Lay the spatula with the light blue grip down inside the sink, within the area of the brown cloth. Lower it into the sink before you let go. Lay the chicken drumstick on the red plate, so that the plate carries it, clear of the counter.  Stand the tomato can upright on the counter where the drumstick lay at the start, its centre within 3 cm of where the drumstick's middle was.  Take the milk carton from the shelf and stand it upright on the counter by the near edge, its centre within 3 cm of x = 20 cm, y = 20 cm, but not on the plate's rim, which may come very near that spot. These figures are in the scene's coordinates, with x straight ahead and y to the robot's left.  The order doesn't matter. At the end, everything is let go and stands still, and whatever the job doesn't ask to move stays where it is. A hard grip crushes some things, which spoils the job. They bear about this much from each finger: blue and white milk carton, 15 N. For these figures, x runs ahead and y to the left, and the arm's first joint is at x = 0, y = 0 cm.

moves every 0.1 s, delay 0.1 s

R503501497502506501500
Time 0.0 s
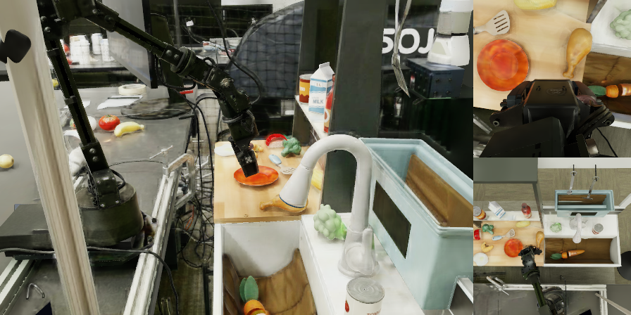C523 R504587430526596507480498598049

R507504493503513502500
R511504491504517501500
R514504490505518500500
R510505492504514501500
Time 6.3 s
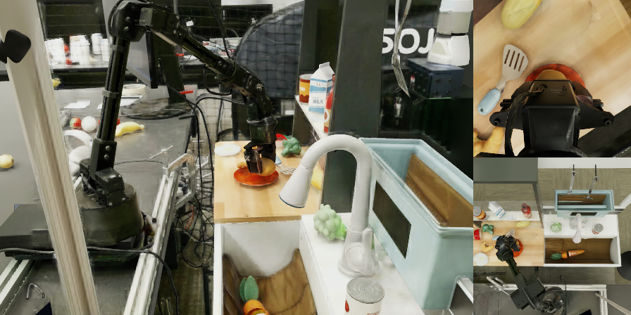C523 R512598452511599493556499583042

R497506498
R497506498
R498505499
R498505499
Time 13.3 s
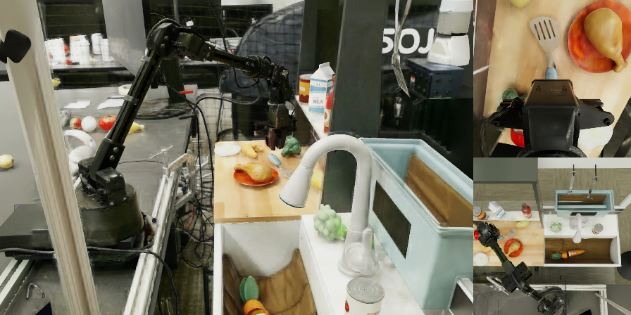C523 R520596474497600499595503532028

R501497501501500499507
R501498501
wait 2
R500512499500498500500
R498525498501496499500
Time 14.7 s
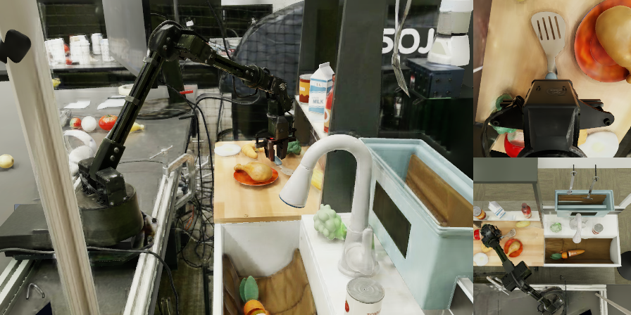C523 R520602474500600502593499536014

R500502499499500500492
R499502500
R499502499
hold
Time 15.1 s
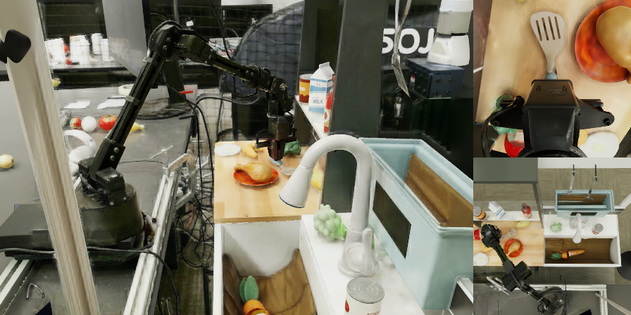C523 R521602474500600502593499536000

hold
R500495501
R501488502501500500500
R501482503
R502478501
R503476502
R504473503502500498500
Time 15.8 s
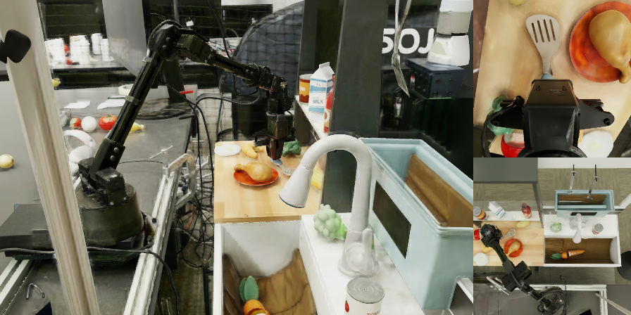C523 R520600473498600500593502536000

R503477503502500498500
R503481502502500498500
R503487502
R503490502
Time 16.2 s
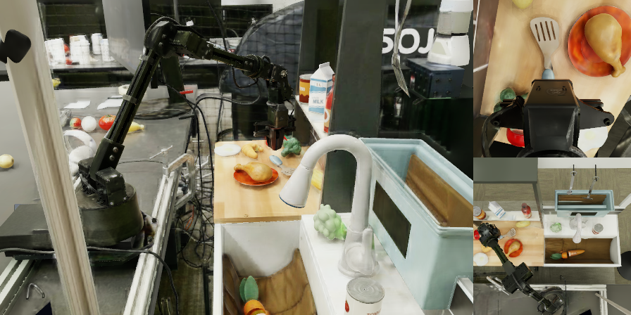C523 R520595473498600500593502536000

R502491502
R502491502
R503492501
R503491502
R502493502
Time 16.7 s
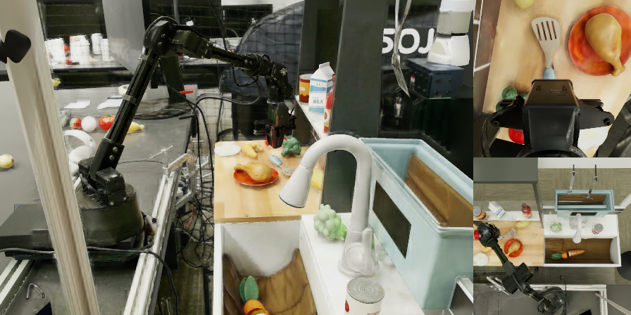C523 R520594473499600501593501536000

R501497501
hold
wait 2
R499507499500500500536
R499515498499501501536
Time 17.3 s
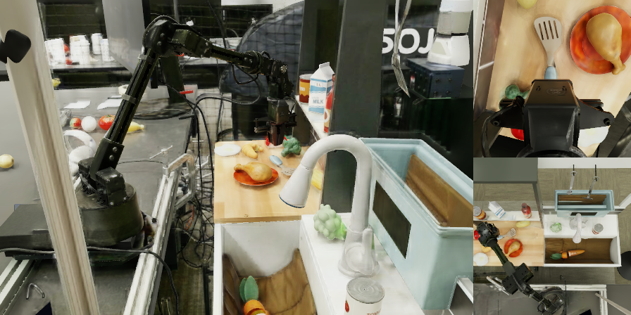C523 R520593473499600501593500536010

R499517498499501501526
R500516499499500501507
R499517497
R498518498
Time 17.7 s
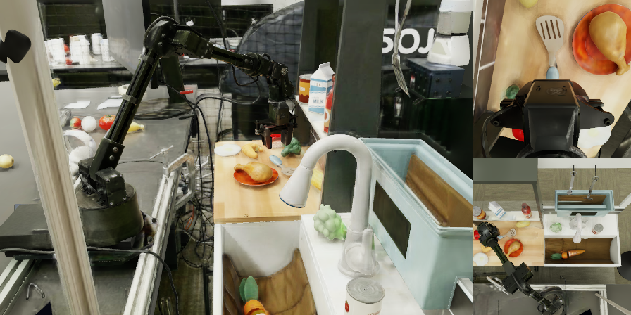C523 R521595474500600502593499536035

R498517498
R498517498
R498517498
R498517498
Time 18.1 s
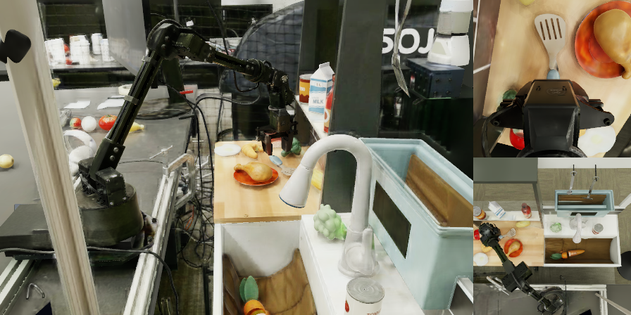C523 R521599474500600502593499536035

R498517498
R498516497
R498512498
R498509498
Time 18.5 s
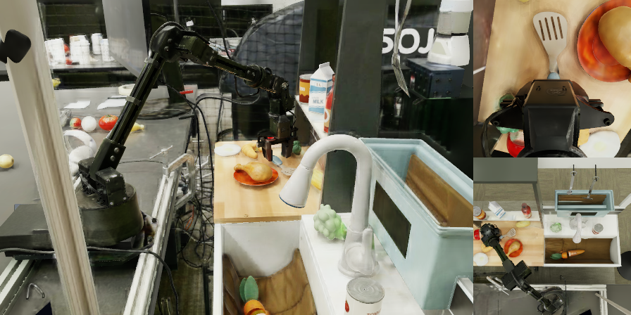C523 R521602474500600502593500536035

R498508498
R498507498
R498507498
R498507498
R498505499
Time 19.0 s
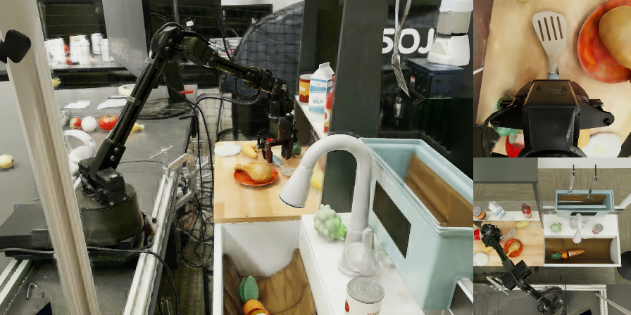C523 R521603474500600501593500536035

R499503499
hold
hold
hold
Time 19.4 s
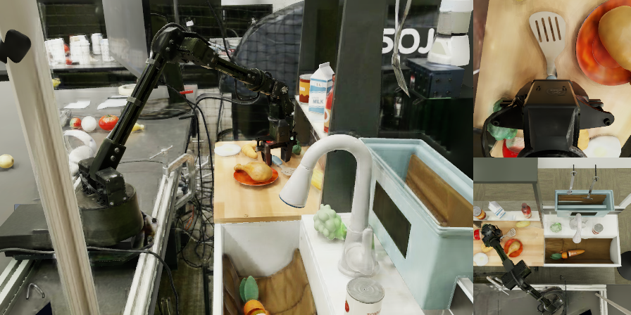C523 R521604473499600501593501536035

hold
R500501500500501500492
R500500501500501500492
R500500500500500500484
R500500500500500500484
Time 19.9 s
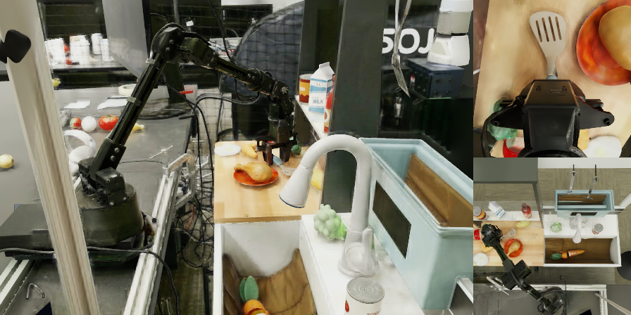C523 R521604473499600501593500536025

R500500500500500500485
R500500500500500500487
R500500500500500500492
R500500500500500500492
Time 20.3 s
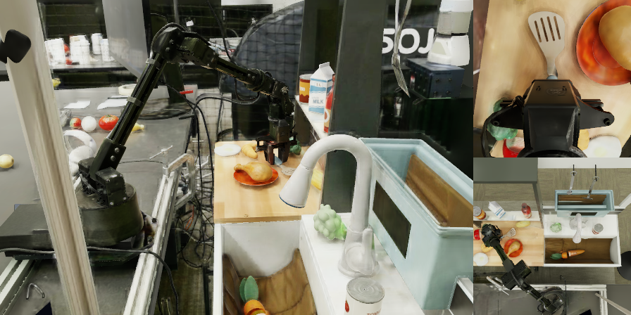C523 R521604473499600501593500536021

R501493501501500499492
R503486502
R502480502
R502477501
R502473503
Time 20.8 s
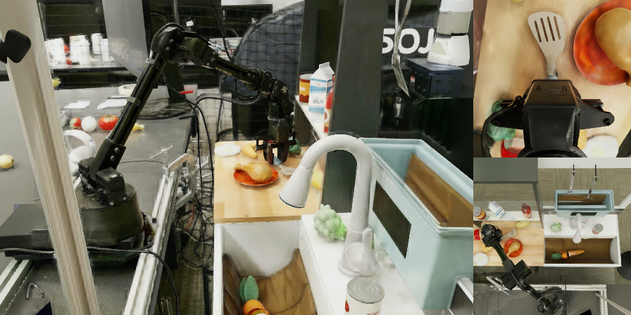C523 R520602473498600500593502536021

R502473503
R502479502
R502483502
R501488502
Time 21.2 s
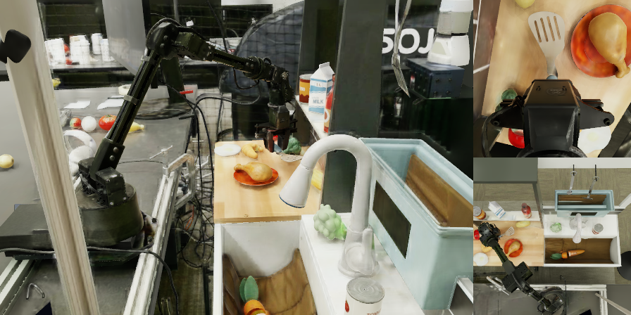C523 R520596473498600500593501536021

R502491501
R502493501
R501493501
R501493501
R502494501
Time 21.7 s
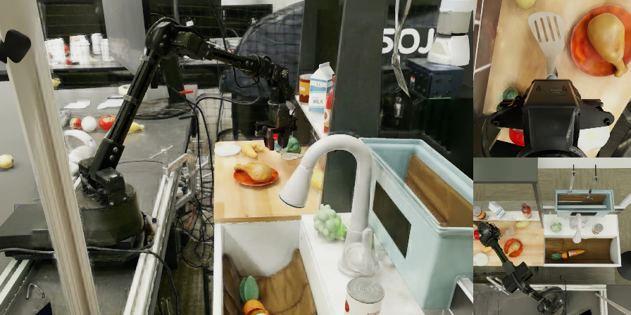C523 R520595473498600500593501536021

R502495501
R501497500
R500498500
hold
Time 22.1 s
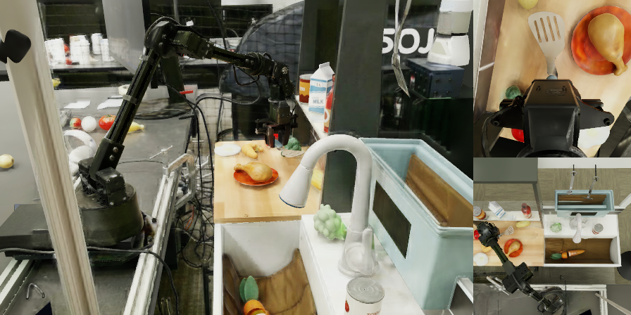C523 R521594473499600501593500536021

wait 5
R494500490
R487500480500501500490
R477495464500502500490
R471493453500503500490
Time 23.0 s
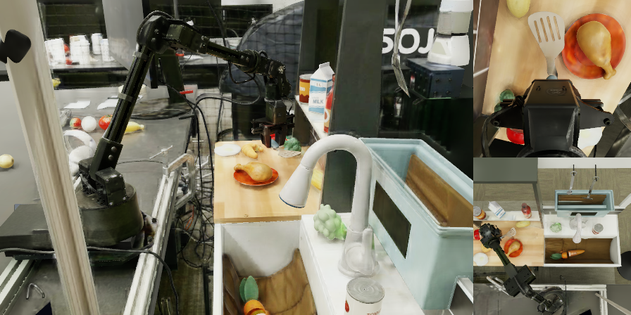C523 R516592466499600501594501535021

R466490445500503500490
R464489443500503500490
R465491442500503500490
R468492441501504499490
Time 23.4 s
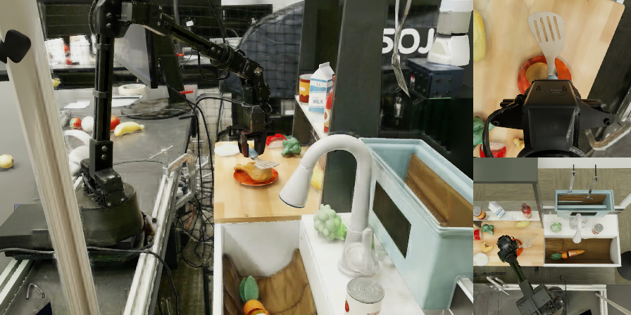C523 R503588444498600500595501532021

R474495438501504499490
R479497436501504499490
R487501434501505499490
R492504433501506499490
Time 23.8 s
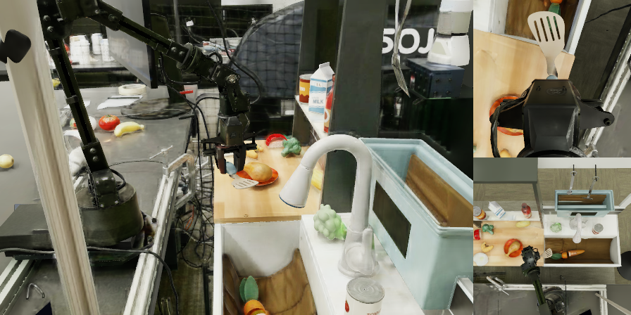C523 R495586422499600501595501530021

R497508431500506500490
R499510429499505501490
R502510429499506501490
R505508429499507500490
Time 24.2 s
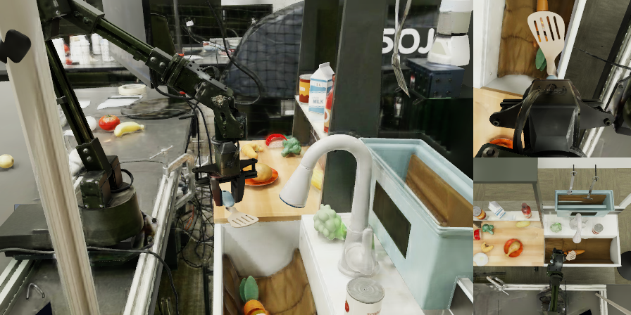C523 R494589392499600502596500526021

R508511430499506500490
R512511431499506499490
R518515435500506500490
R526518437500505500490
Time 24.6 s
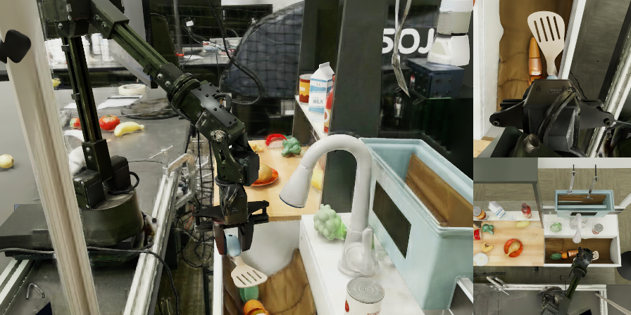C523 R499592366500600501598500520021

R531530447500504500490
R531541457500504501490
R516557479501503502490
R502568495501503502490
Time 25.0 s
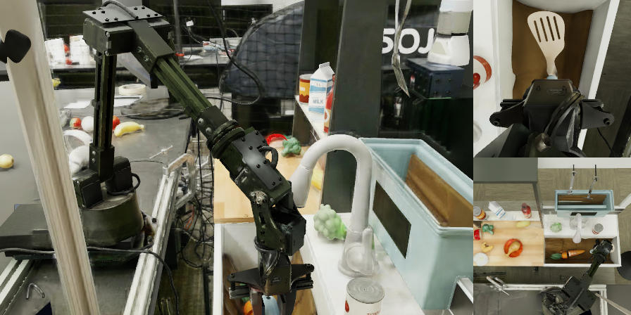C523 R511606348501600500599499515021

R497566501
R498561500500501501490
R498551501
R498542502
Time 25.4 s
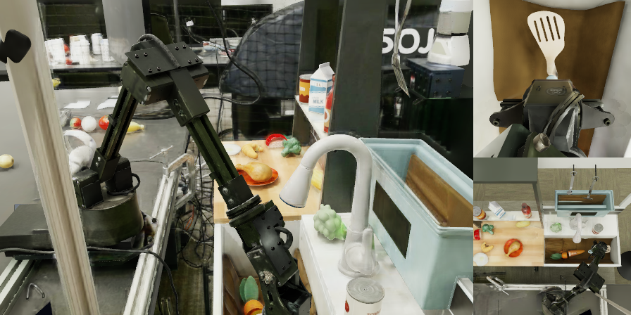C523 R511626348500600501599500514021

R500529500
R499522500
R499512500
R500506499
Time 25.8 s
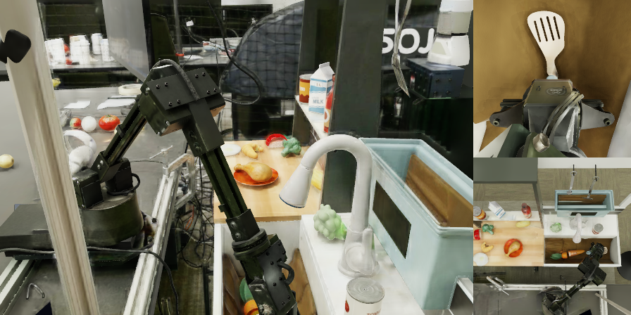C523 R510637349500600501599500513021

R500503499
R500502499
R500502499
R500502499
R500502499
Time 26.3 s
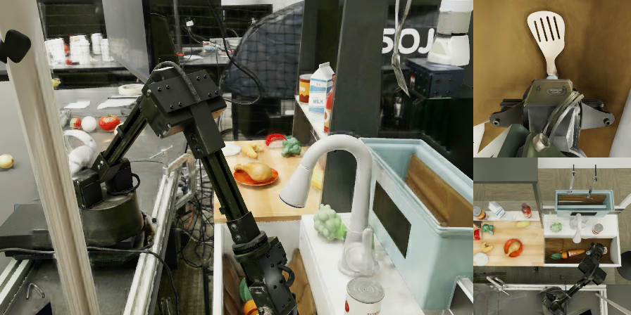C523 R510637348500600501599500514021

hold
hold
hold
hold
R500500500500500500514
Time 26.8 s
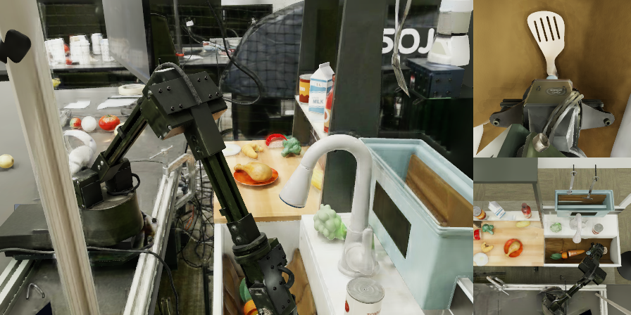C523 R510637348500600501599500514021

R500500501500500500513
R500500501500500500510
hold
hold
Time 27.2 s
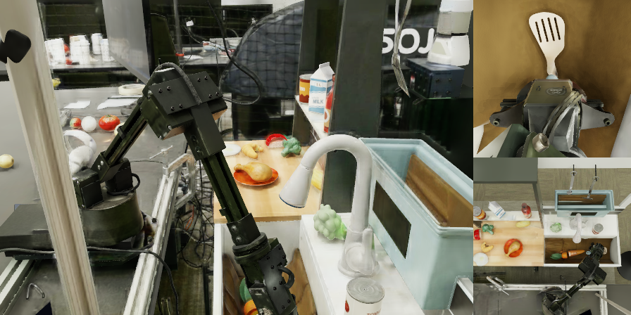C523 R510637348500600500599500513032

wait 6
R498487501501496501500
R496474503502492502500
R497454502501487501500
R498441501500484500500
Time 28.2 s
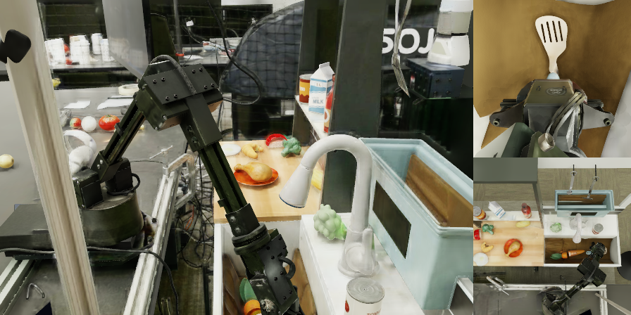C523 R511631348500600501598500521032

R502434502498479499500
R505434505497474498500
R511447504492470494518
R516460504488468491518
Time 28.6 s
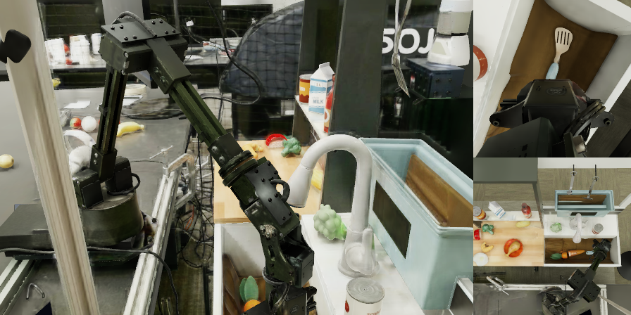C523 R513604348504600495583500555039

R516473507489468489511
R517478508490469487500
R514483506492472487500
R513485503493472486500
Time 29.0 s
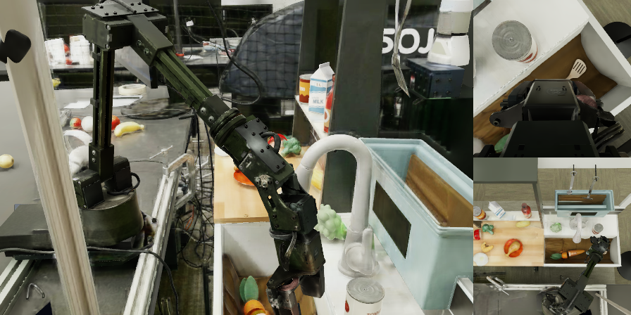C523 R520595350525596485549500587048

R509488502495477488500
R507490502497482489500
R505493501499487492500
R502496501499492495500
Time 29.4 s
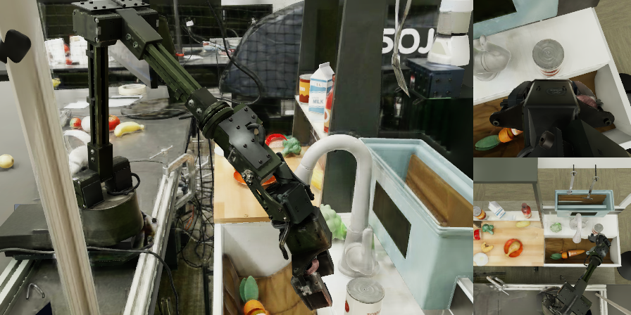C523 R525591352543590490522500598048

R499498501500497498500
R498499501
R498500501
R498500501
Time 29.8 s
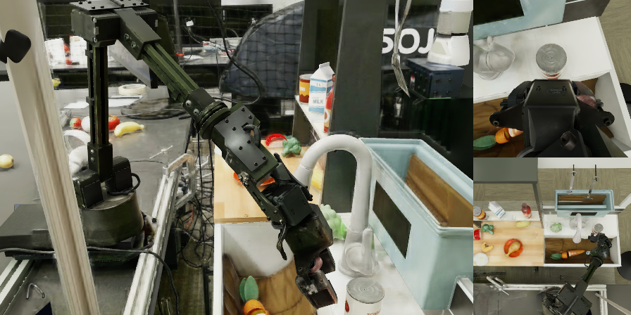C523 R525590352546588492517500599048

R498499501
R498500501
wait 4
R512503500500499500500
R523506498
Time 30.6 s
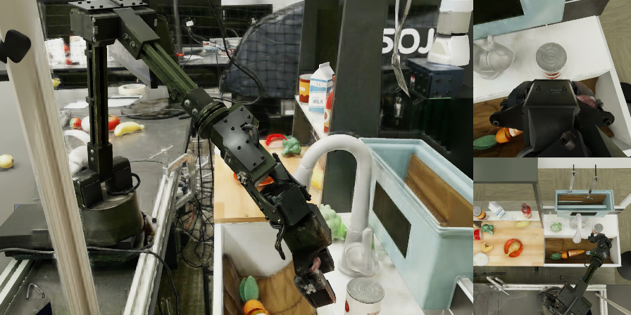C523 R525590352546588492517500598048

R528508496
R529511497499498501500
R524511498
R519510500500498502500
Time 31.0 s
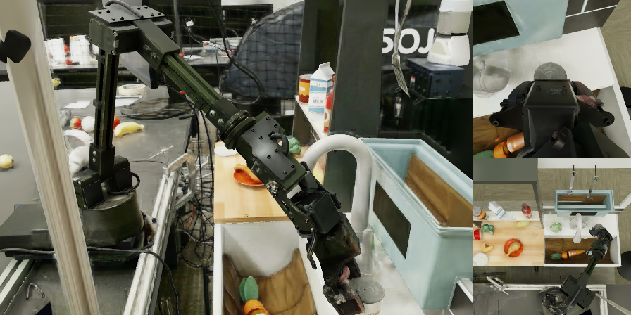C523 R535593350546588492518500598048

R511506501500498502494
R505503501500498501494
R503501501500499500488
R503501501500499500488
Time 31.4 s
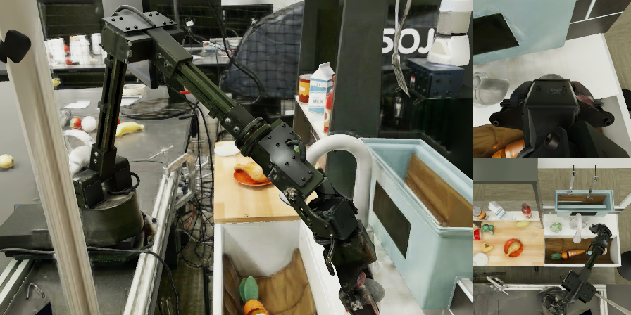C523 R537594350546589492517500599043

R502501501500499501488
R502501501500499501494
R502501501500499500494
R502495500499499499494
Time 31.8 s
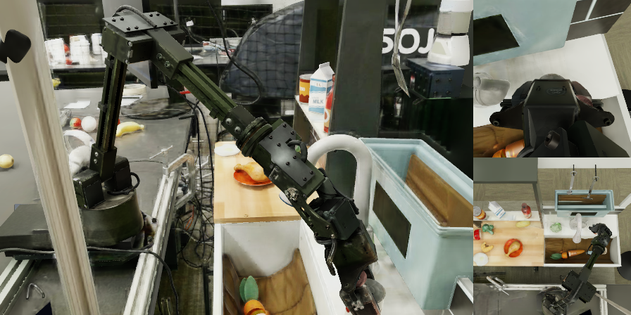C523 R537594350546589492517500599041

R502490500499499499504
R498484497499501499500
R494482495
R492485497500501500500
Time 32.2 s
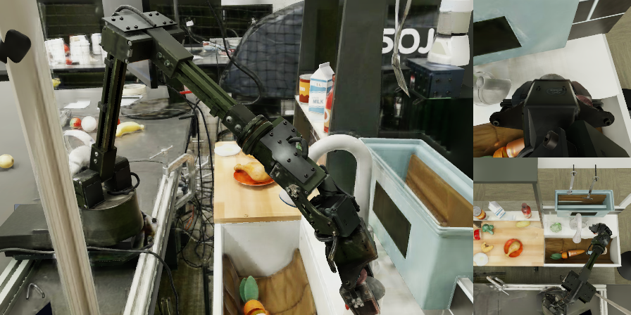C523 R537593350545589493516500599041

R490492499
R492496499
R495497499
R497499499
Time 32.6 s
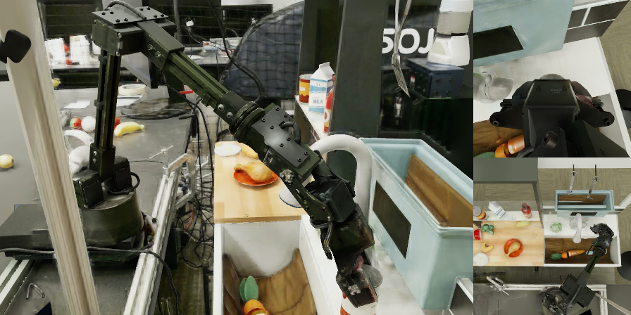C523 R536589350546589492516500599041

R497499499
R497499500
R497499499
R498499499
hold
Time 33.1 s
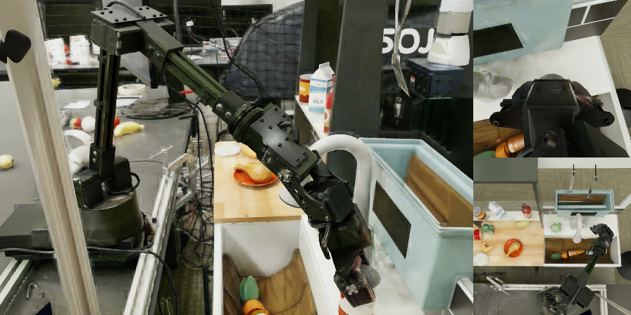C523 R535589350545589492517500599041

hold
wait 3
R490500504500499500500
R480499508500497499500
R463497513500496498500
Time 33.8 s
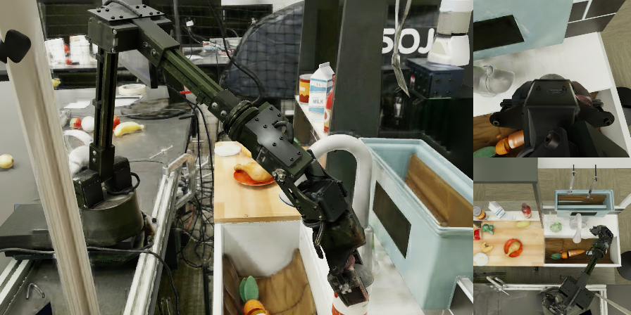C523 R531589352544589494514499599041

R451497516499495499500
R444498525500493500500
R443498532501492499500
R453498544501492499500
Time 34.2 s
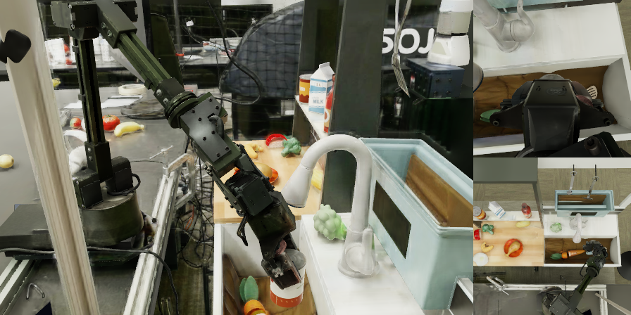C523 R510589362546589500502499600041

R463498554500491499500
R482498560499490499500
R497498563498490499500
R514497564497489499500
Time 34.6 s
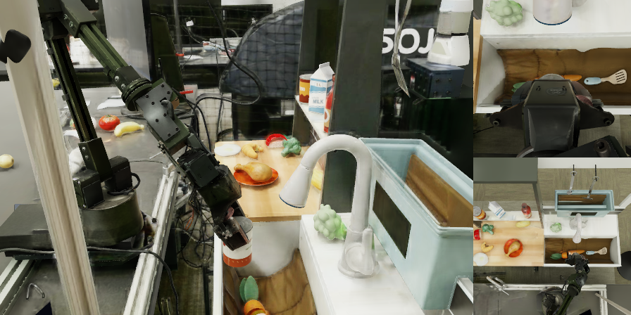C523 R500589384545589505493498600041

R525496565498487498500
R532497566499486498500
R536497564499486498500
R537499561499487499500
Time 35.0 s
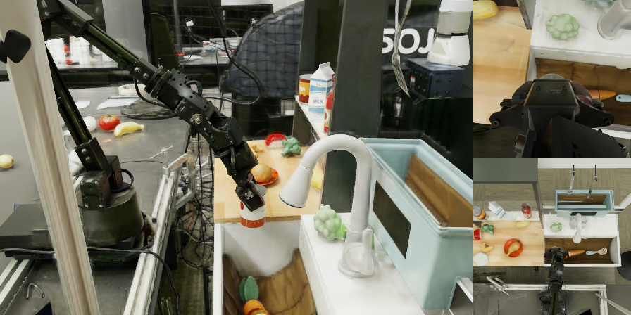C523 R509588408545589509481500598041

R536501558499489499500
R527510542500492499500
R517520527500494499500
R505522511500497501500
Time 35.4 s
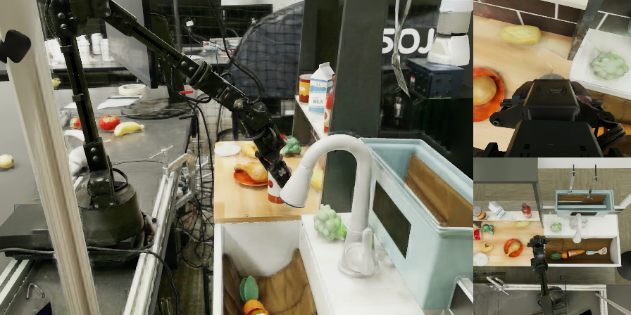C523 R519591424544589513471500596041

R498520503499498502500
R498511502
R499506502
R500503502
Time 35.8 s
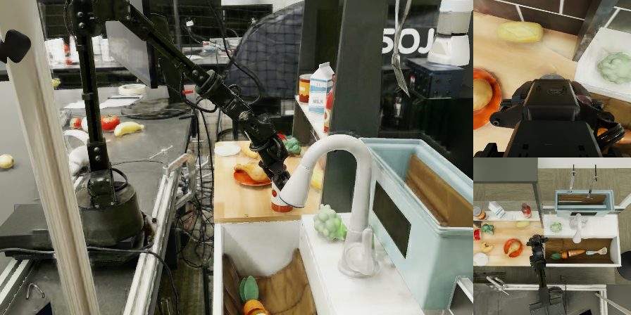C523 R520595425544589513471501596041

R499504502
R499503502
R499504502
R499503502
R499502501
R499502501
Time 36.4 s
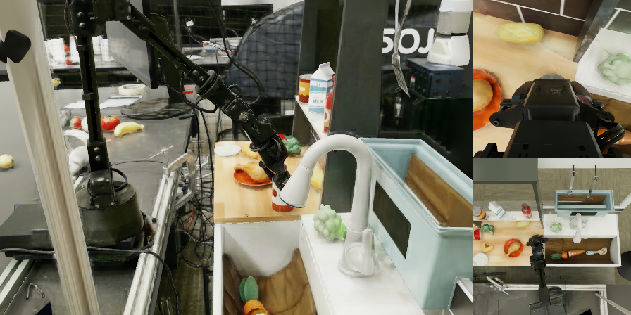C523 R520595425545588513470501596041

R499502501
hold
R500501501500500500514
R499501500500500500510
R499502500500500501507
R502496498
